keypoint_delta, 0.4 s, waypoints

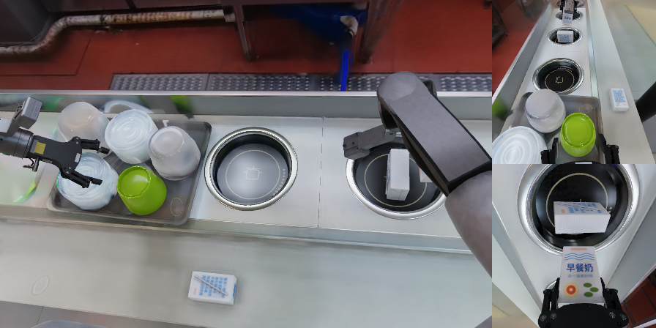R 273 730 381, 43 89 11, 10 -17 98, 58. L -433 684 399, 73 68 -3, -5 1 -100, 70. Camera 961, -14 87 48, 99 16 0

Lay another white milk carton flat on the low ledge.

R368476482492504524428521505 L500500500500500496500500505
